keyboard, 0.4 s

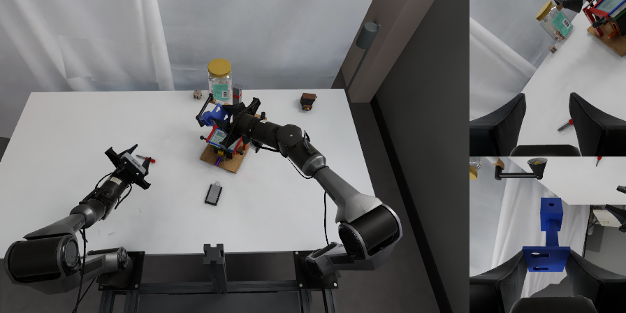R -30 632 497, -75 31 59, -56 16 -81, 42. L -292 787 459, 26 32 91, 60 68 -42, 52. Camera 951, 1 87 50, 100 -1 0

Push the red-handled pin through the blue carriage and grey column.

R> d6 r9 w11 i9 e3 l6 x42 L> a35 f23 w8 k7 q5 j6
